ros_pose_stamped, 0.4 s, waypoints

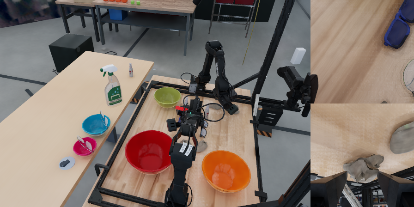R -213 -309 32, -53 -36 -77, 55 -83 1, 54. L 58 48 157, 36 -62 -70, -87 -49 -1, 79. Camera -33 887 981, 21 -74 -64, -96 -27 0
right_pose: {position: {x: -0.2126, y: -0.3087, z: 0.0320}, orientation: {x: 0.901, y: 0.270, z: -0.323, w: 0.102}}
right_gripper: {position: 0.0536}
left_pose: {position: {x: 0.0581, y: 0.0481, z: 0.1572}, orientation: {x: 0.796, y: -0.466, z: 0.335, w: 0.191}}
left_gripper: {position: 0.0795}

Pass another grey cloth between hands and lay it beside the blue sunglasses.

right_pose: {position: {x: -0.2126, y: -0.3086, z: 0.0434}, orientation: {x: 0.902, y: 0.269, z: -0.321, w: 0.104}}
right_gripper: {position: 0.0473}
left_pose: {position: {x: 0.0581, y: 0.0481, z: 0.1565}, orientation: {x: 0.796, y: -0.468, z: 0.335, w: 0.190}}
